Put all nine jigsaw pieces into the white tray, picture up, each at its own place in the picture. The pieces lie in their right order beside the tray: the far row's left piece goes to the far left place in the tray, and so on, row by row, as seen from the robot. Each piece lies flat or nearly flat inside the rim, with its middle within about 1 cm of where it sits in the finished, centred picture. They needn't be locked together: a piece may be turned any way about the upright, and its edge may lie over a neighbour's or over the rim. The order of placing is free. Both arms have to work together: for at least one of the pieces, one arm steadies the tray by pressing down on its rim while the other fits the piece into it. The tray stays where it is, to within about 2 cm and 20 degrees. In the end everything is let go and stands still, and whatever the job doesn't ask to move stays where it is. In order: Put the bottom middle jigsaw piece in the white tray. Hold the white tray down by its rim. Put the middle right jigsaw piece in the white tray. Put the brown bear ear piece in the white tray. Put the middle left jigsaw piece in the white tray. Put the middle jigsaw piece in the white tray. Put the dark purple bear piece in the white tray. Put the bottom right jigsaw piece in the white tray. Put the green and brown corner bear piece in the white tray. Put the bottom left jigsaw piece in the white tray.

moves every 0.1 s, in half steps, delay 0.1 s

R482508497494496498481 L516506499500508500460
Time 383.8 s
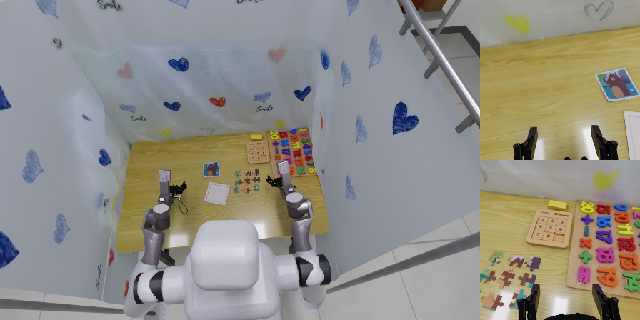C560 R533799400481559579597500524067e560790277 L417798391504557582600502494064e395785263

R464514494486492493481 L532514498500516500460
R454516494479488489488 L538522496500528500460
R452516494473484487500 L538522496500536500462e424452500
R474508499483490489500e637438595 L514516497498520502474e446464503
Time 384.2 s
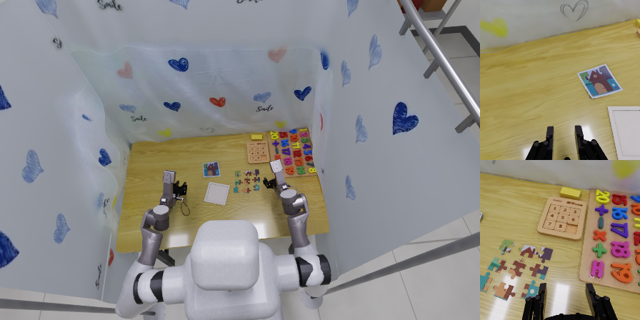C560 R525801399478567571595500530052e566788284 L425800391520557580597501476010e389781263

R474520493473486481500e634418621 L514516497498520502491
R467532486463482476500e615402646 L532516498502532498500
R461536486457478472500e586392659 L532522498500536500500
R463538486455476470500e554388663 L530524498500536502500
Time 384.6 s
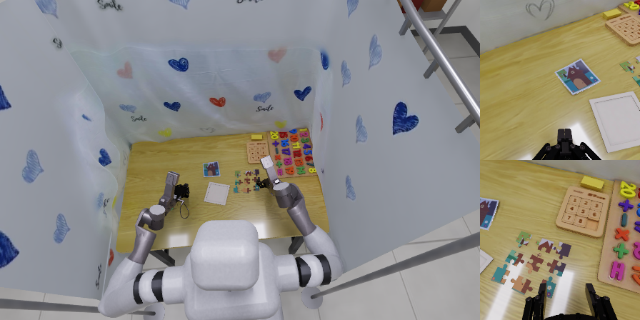C560 R516805397476578558592500539052e580777303 L431804390536556574590500456000e379773265

R466536490456476468500e526388658 L530522500500536502500
R470530498461478470500e499390644 L528524497500536500500
R470522506467480474500e480396625 L528524499502536500500
R469516512473482479500 L528526499500534500500
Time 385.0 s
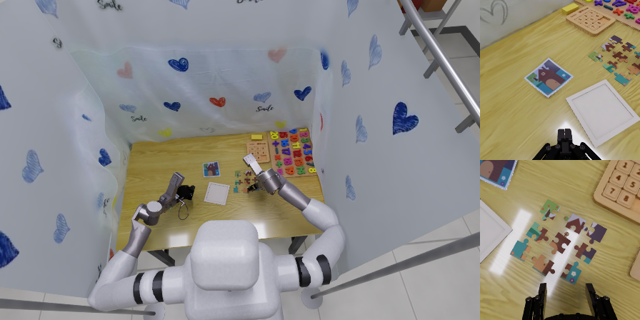C560 R508813393483595528584499554052e581759328 L438808389556555562574500433000e373768271

R464520508475482483500 L528526499500534500500
R462526504473482483500 L528526501500536500500
R472530505475484483500 L526530501500536500500
R481528511477484483500 L526528503502536498500
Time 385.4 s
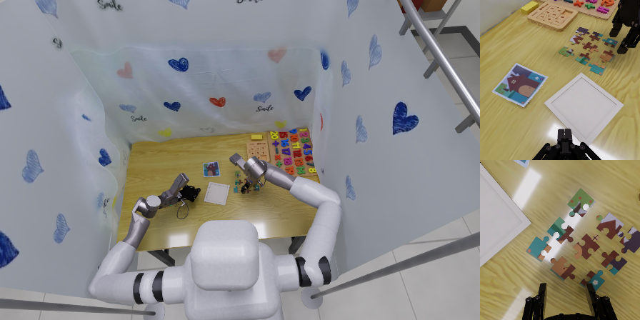C560 R499820391490599504577505564052e571742344 L445814388570555544553500415000e373767280

R493522512489492487500e436422539 L522532503500534498500
R505512518503498490500 L518534505500534500500
R504508506 L512528507502518500500
L504520508
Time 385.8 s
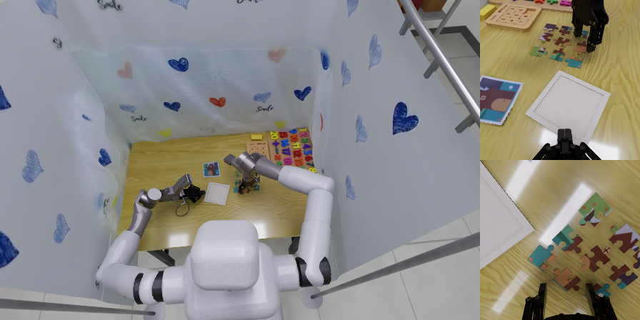C560 R498823392496600499574504567052e562730351 L449820388579554529534500406000e376768289

Re494474506 L502512500
Re494474506 L502504498
R504496504
hold
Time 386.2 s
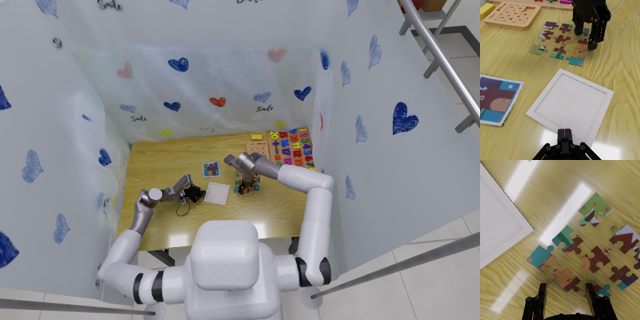C560 R498823392497600499574503567052e561728351 L449822388579554529534500406000e377769290

hold
hold
hold
hold
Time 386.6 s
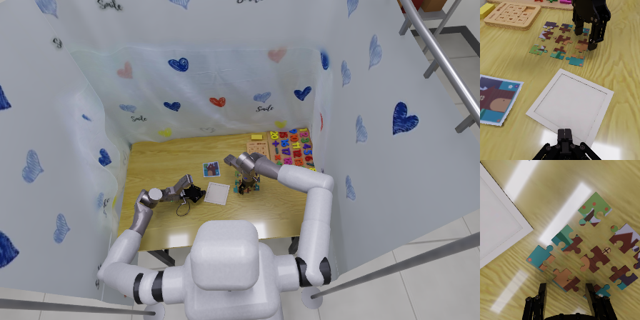C560 R498824392497600499574503567052e561728351 L449821388579554529534500406000e377769290

hold
hold
hold
R498508502
R498514504
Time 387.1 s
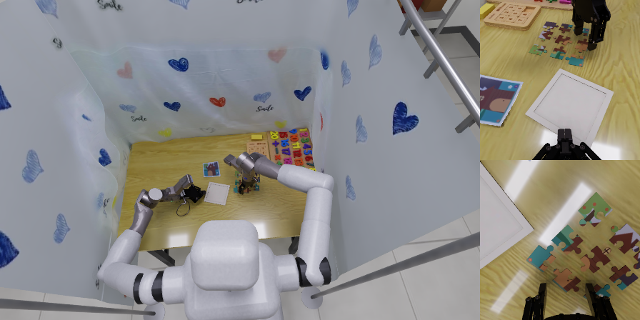C560 R498824392496600499574504567052e561727351 L449822388579554529534500406000e377769290

R500516504
R502514502e486476505
R502512500e486468507
R508506506
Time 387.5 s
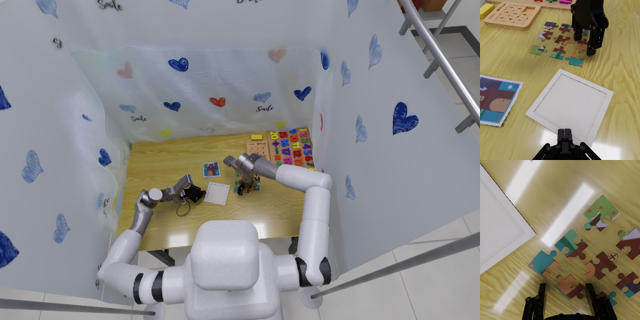C560 R497826392495600498574504567052e559726352 L449822388579554529534500406000e377769290

R506506502
R506504502
R506504502
R506504502
R506504502
R506504500
R506504500
R506504500
R506504500
R506504500
R506504500
R506504500
R506504500
R506506500506502492500
R506506502513502487500
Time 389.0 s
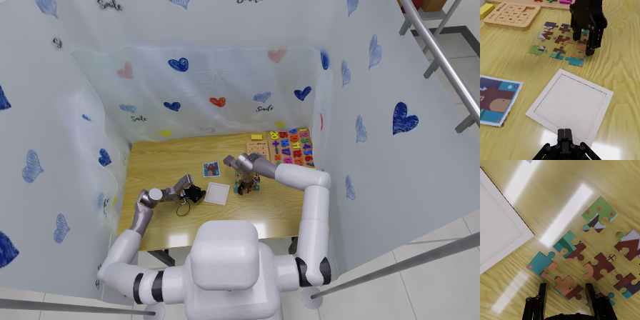C560 R498827393498600501575501566051e557724352 L449822388579554529534500406000e377769290

R502504496506498492500
R502504496e492490502
R502506496e494490502
R502504496
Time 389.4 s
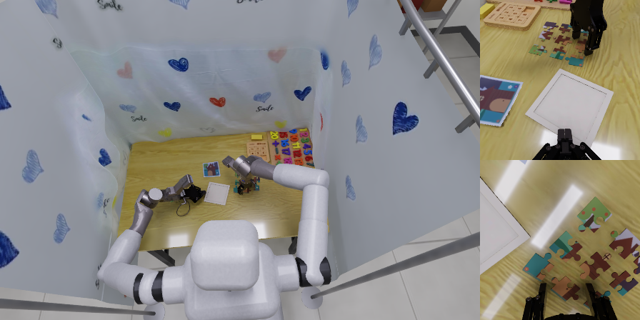C560 R498827393501600504575497566051e556723353 L449822388579554529534500406000e377769290

R502506496
R502506496
R502506496
R502506496
R502506496
R502506496
R502506496
R502506496
R502506496
R502502494496500502500
R502500494494500506500
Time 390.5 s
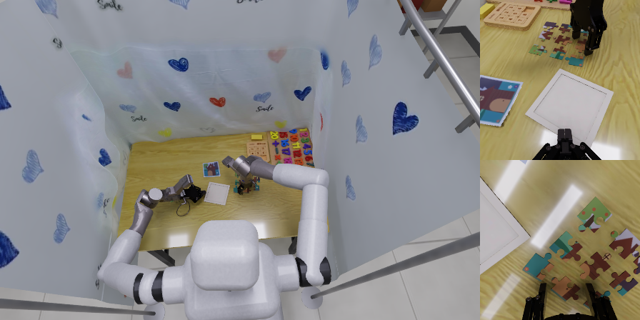C560 R497827393500600503575498567051e556722353 L449822388579554529534500406000e377769290

R504504498
R504506502e490484501
R502504500500500500483e488482503
R504504500500500498483
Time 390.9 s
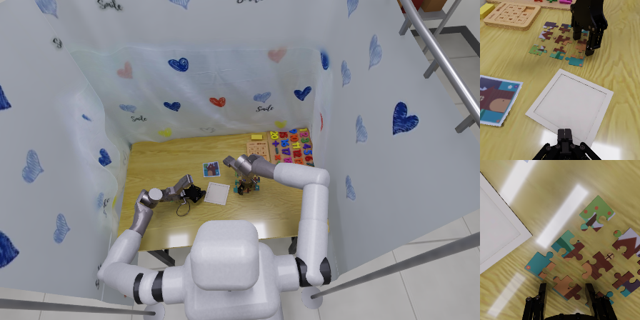C560 R498827393498600502575500566043e556721353 L449822388579554529534500406000e377769290

R502504496498500498489
R502504496498500498494
R502504496500500500495
R502504496500500500495
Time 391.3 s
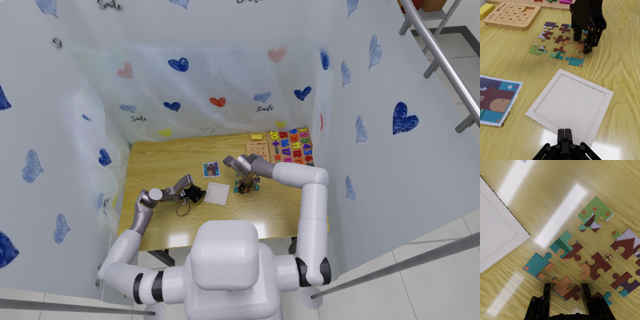C560 R498827393499600502575500566040e555720353 L449822388579554529534500406000e377769290

R502490496498500500504
R502476496
R480468495502502500500 L504512498
R460468492504504502500 L510522497
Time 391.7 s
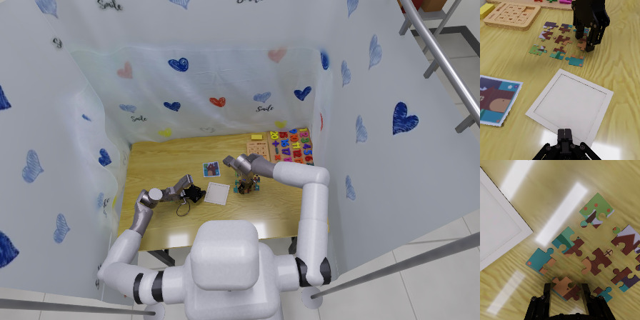C560 R497824392499600502576500565040e554718353 L449822388579554529534501406000e378769290

R417476476508506506500 L506524496
R387480468510512508500 L500516498
R372492457510510508500 L496510500
R374500462512510509500 L498510500
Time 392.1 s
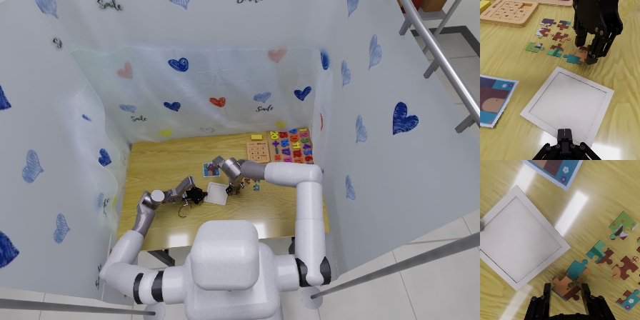C560 R474820387494599511582499558040e545720353 L450825387579554529534500406000e379770290

R400512463506508506500e458570498 L498508500
R422522468502508506500e468572494 L498508500
R453524482500506504500 L498506502
R475520487 L498504502
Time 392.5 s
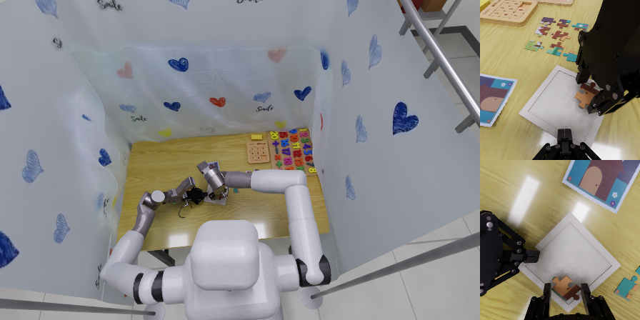C560 R461823381492599513584500554040e538728353 L451826387579554529534501406000e379770290

R492508498e502528496 L496504500
Re508522498 L496504500
L496504500
L496504500
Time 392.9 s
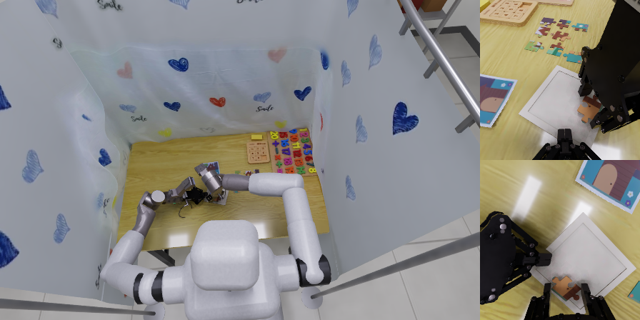C560 R460824381492599513584500554040e537732352 L451826387579554529534500406000e379770290

L496504500
L496504500
L498504500
L498504500
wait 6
R498502506 L498504500
R493504510 L498506500
R494506506e502534494 L498506500
R494506500e508544492 L498506500
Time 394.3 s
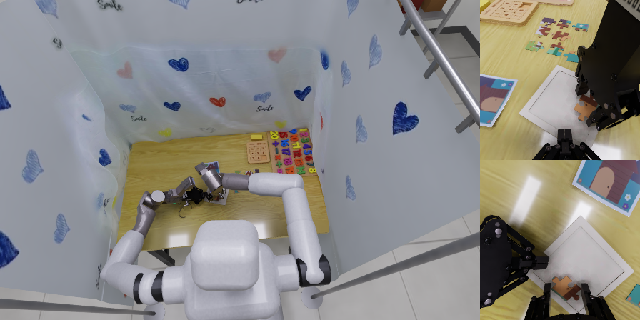C560 R460824383493599514584498555040e537733352 L451826387579554529534501406000e379770290

R496510492 L498506498
R498506496 L498506498
R500504500500500502514 L498506498
R500502500500500502511e506516496 L498506498
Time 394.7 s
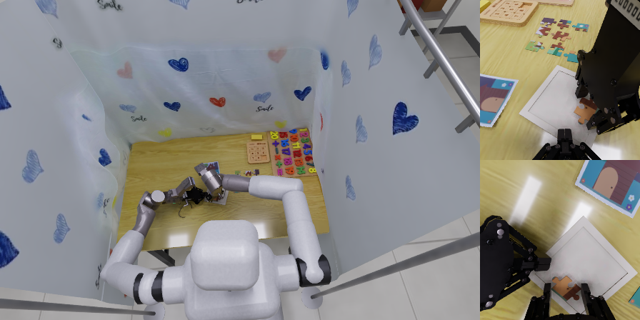C560 R459826383491599513584500554043e538738351 L451826387579554529534501406000e379770290

R500502500500500500506e504514496 L498506498
R498502496 L498506498
R498502496 L498506498
L498506498
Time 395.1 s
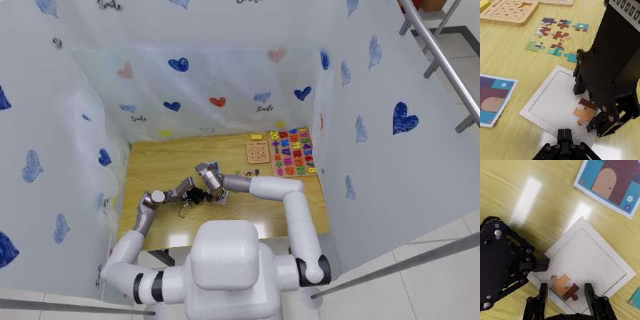C560 R460826383491599513584500554050e538739351 L451826387579554529534501406000e379770290

R502494500 L498506498
R506486502 L498506498
R529478514498496500500 L498506498
R551472531498496498500e542498502 L498506498
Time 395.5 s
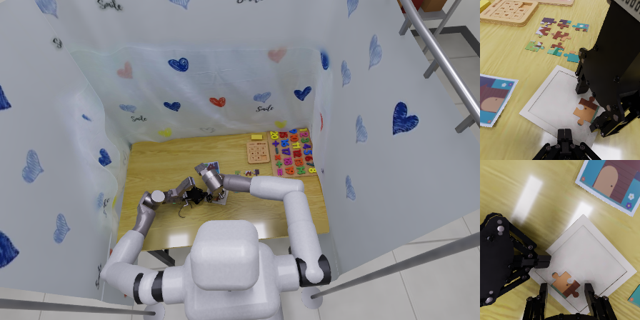C560 R461824382491599511583501556050e541739351 L451826387579554529534501406000e379770290

R578476546498494496500e556498501 L498506498
R590482549496492496500 L498506498
R603488555496494496500 L498506498
R601488559496494496500 L498506498
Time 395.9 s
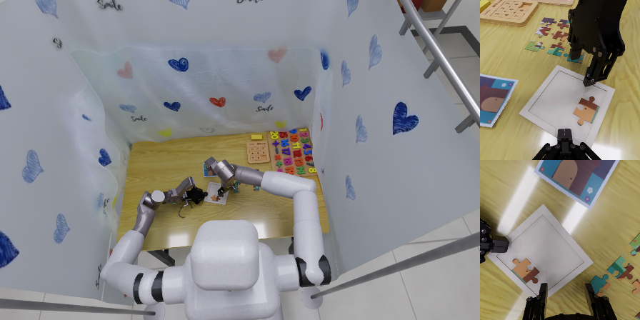C560 R481821392494600507578500562050e552736351 L451826387579554529534501406000e379770290

R603496557496494496500 L498506498
R601498557496492496500 L498506498
R603508553494492496500e524432507 L498506498
R615506564499492490500 L498506498
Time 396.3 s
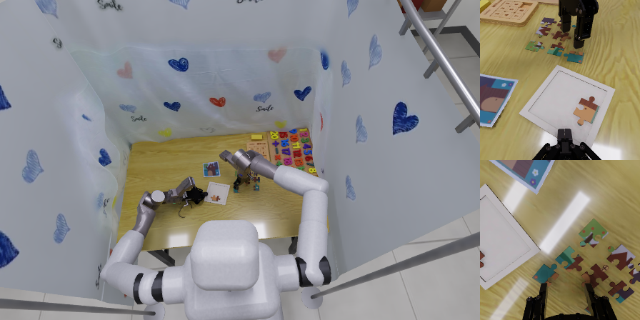C560 R496822400494600502574503568050e559733351 L451826387579554529534501406000e379770290

R597510555500496492500 L498506498
R568514536498498494500 L498506498
R535514520e488474505 L498506498
R517510515e486474505 L498506498
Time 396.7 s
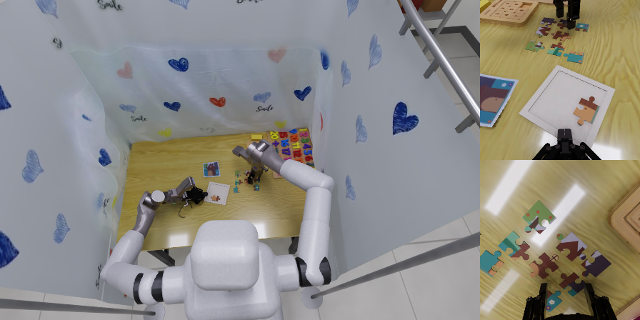C560 R511825407498600500572501570050e559726352 L451826387579554529534501406000e379770290

R509502510 L498506498
R504498506 L498506498
R500496504 L498506498
R500496506 L498506498
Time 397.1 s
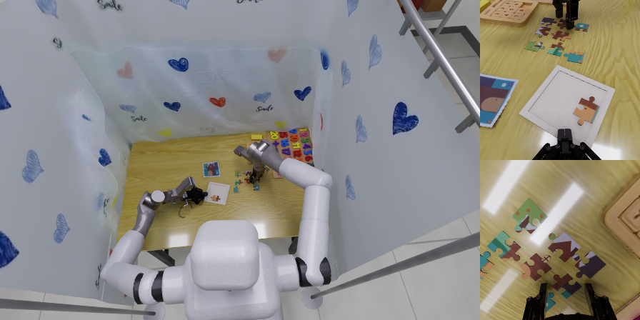C560 R512826408499600500572501570050e558724352 L451826387579554529534501406000e379770290

R500496506 L498506498
R500498504 L498506498
R500498504 L498506498
L498506498
L498506498
L498506498
L498506498
L498506498
L498506498
R500504500 L498506498
R500510498 L498506498
R502510494 L498506498
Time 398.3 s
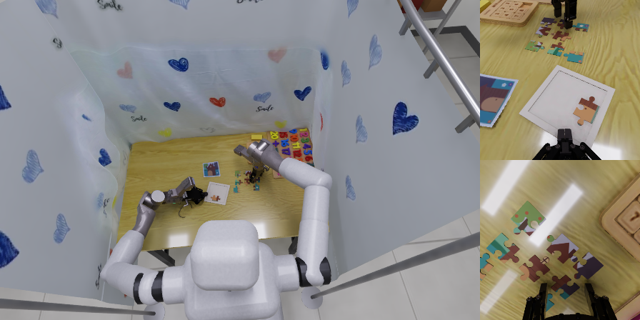C560 R512826408499600501572500570050e558724352 L451826387579554529534501406000e379770290

R504508492e498482502 L498506498
R504506494e494476502 L498506498
R508506500 L498506498
R504506498500500500484 L498506498
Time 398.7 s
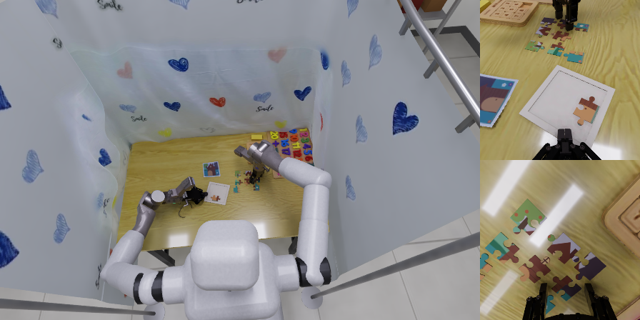C560 R512827408499600501572500570047e557722352 L451826387579554529534501406000e379770290

R502504496500502500484 L498506498
R502504494500502500490 L498506498
R502504496498500500495 L498506498
R502504496498500500495e496494502 L498506498
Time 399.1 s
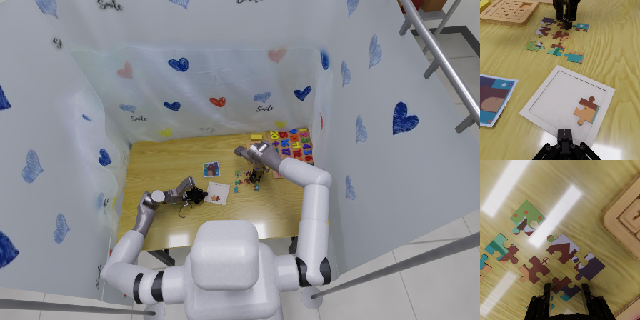C560 R512827408498600501572501569040e557722352 L451826387579554529534501406000e379770290

R504504498500500498495 L498506498
R504490498500500498505 L498506498
R504476498 L498506498
R484468493 L498506498
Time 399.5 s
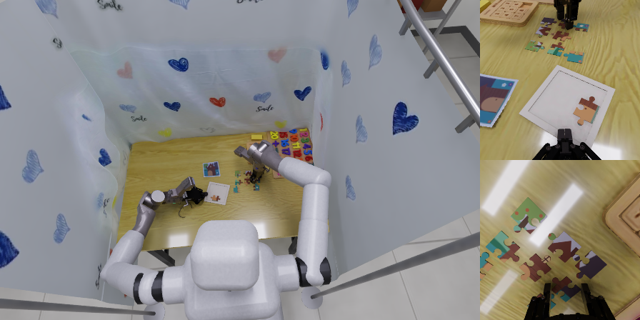C560 R512825407499600501572500569040e556720353 L451826387579554529534501406000e379770290

R465470488504504502500 L498506498
R427476470504508504500e480474503 L498506498
R404480457504512504500e464474504 L498506498
R394486455506508502500 L498506498
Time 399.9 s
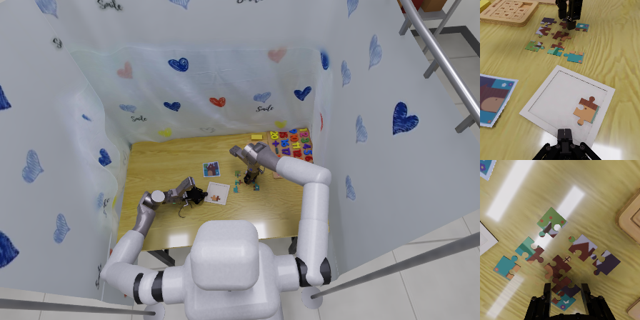C560 R500821402498600504577500564040e553717353 L451826387579554529534501406000e379770290

R392494452504510504500 L498506498
R390500450504510504500 L498506498
R390506448506510504500 L498506498
R412512455504508504500e468552500 L498506498
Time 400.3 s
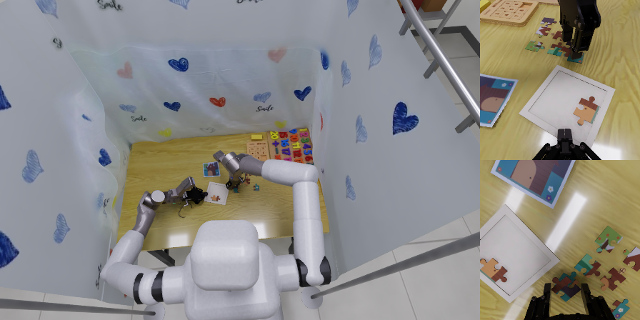C560 R478820393495600508583500556040e544718353 L451826387579554529534501406000e379770290

R434516465502504502500e482566499 L498506498
R459522474498504504500 L498506498
R477518487 L498506498
R492508498 L498506498
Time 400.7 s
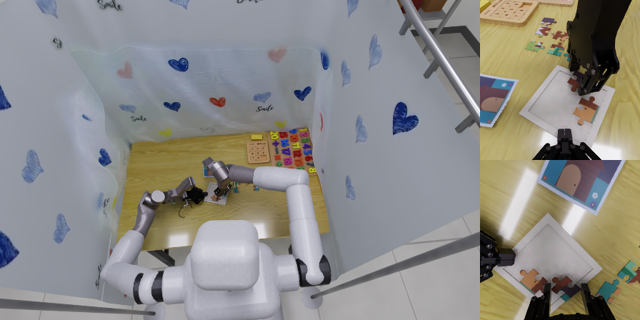C560 R469824388494599509584500555040e540726353 L451826387579554529534501406000e379770290

R496502500e504520498 L498506498
Re506518498 L498506498
L498506498
L498506498
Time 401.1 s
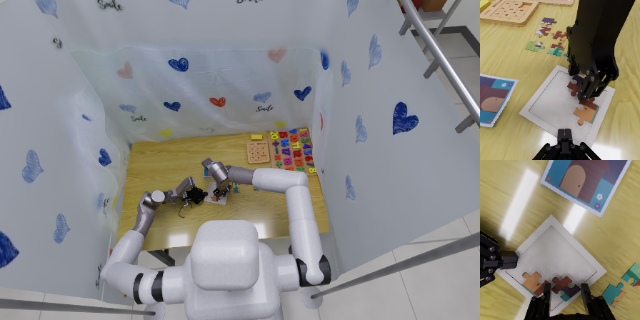C560 R468824388494599509584500555040e540728353 L451826387579554529534501406000e379770290

L498506498
L498506498
L498506498
L498506498
L498506498
L498506498
L498506498
L498506498
R500502500 L498506498
R498506502 L498506498
R498506500498500500514e506530496 L498506498
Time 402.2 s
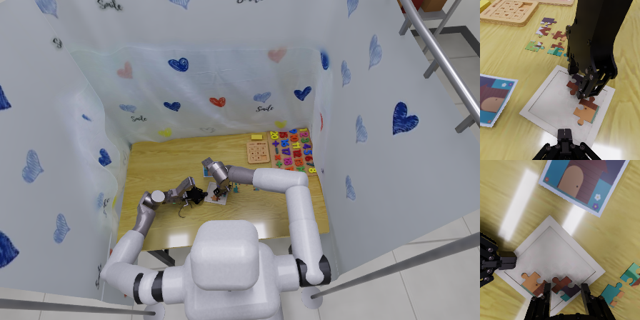C560 R469824389494599509584500554040e540729353 L451826387579554529534501406000e379770290

R498502498500498500511e508536494 L498506498
R500494498498500502506 L498506498
R506484502 L498506498
R527476527498494500500 L498506498
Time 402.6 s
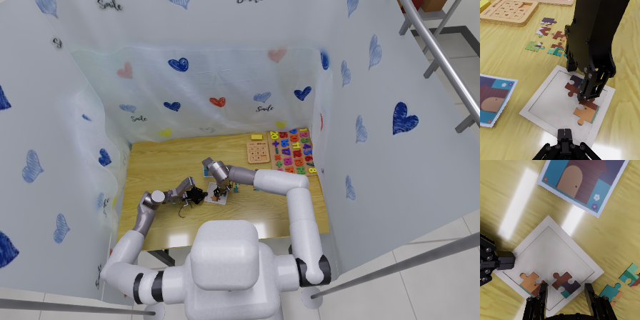C560 R469823389494599508584500555050e542732353 L451826387579554529534501406000e379770290

R546472546498488498500e524500499 L498506498
R574480576498486496500e526504499 L498506498
R584492584494484498500 L498506498
R597506593494486494500 L498506498
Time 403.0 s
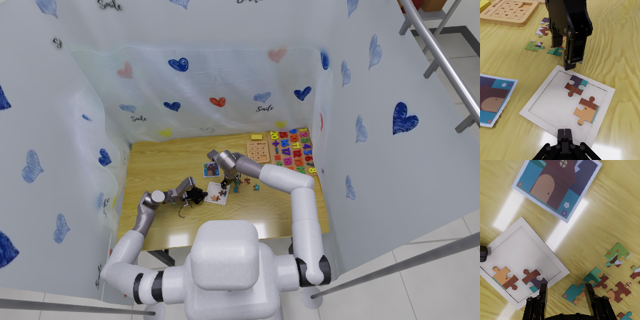C560 R482820401495600505576501565050e545730353 L451826387579554529534501406000e379770290

R601510595496484494500 L498506498
R588518583496482492500e450470501 L498506498
R582522574496484492500e440488499 L498506498
R563518555498488492500e450500497 L498506498
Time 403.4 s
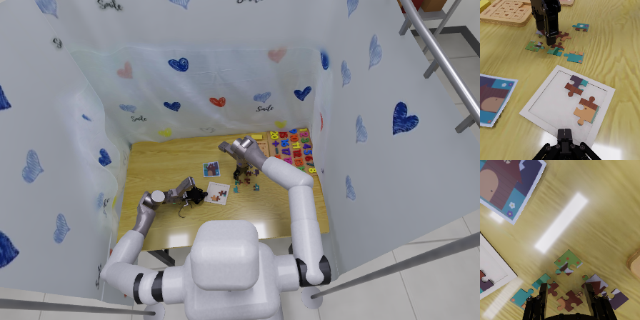C560 R495824414496600501570503571050e541727353 L451826387579554529534501406000e379770290

R540514534502494492500e468510496 L498506498
R513510513 L498506498
R498506498 L498506498
L498506498
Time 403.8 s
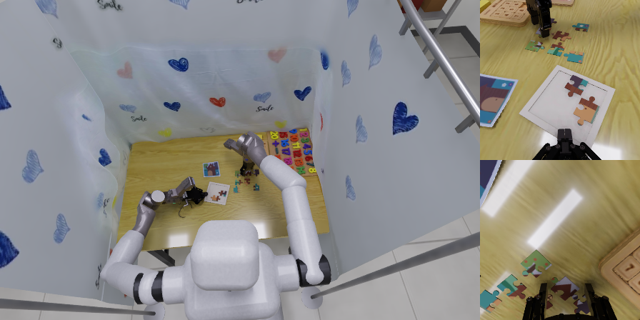C560 R500825418499600501569500573050e536728353 L451826387579554529534501406000e379770290

L498506498
L498506498
L498506498
L498506498
L498506498
L498506498
L498506498
L498506498
L498506498
L498506498
R500506500 L498506498
R500512500 L498506498
R506510492 L498506498
R513506487 L498506498
